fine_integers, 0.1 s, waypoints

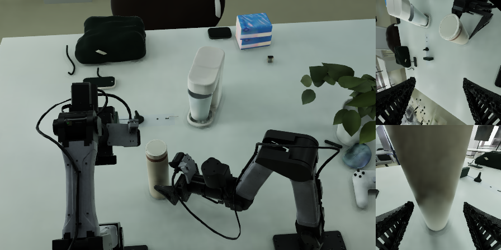R 212 119 87, 48 85 -23, 87 -50 -1, 93. L 190 255 303, 55 -16 -82, -83 1 -55, 94. Camera -509 113 1123, 66 -6 -75, -8 -100 0
21199,11873,8677,-17906,-10273,-14086,9348,18982,25523,30305,-18816,19960,-7414,9379

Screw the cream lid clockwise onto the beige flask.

18635,7734,10034,-17772,-10271,-14051,9360,18976,25525,30278,-18839,19989,-7356,9373
